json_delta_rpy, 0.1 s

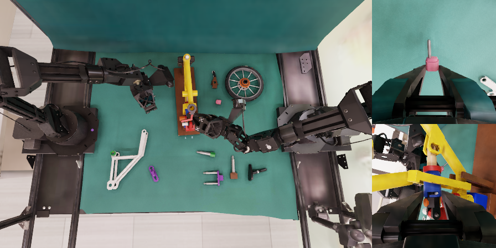R 25 -7 155, 53 79 -32, 20 -49 -85, 27. L 118 177 49, -2 3 -100, -89 -47 0, 19. Camera -150 25 793, 22 -2 -97, 0 -100 2

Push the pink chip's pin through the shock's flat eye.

{"right": {"grip": 0.00}, "left": {"position": {"x": 3.6, "y": -1.2, "z": -5.8}, "rotation": {"roll": 0.1, "pitch": -0.1, "yaw": 0.4}, "grip": 0.00}}
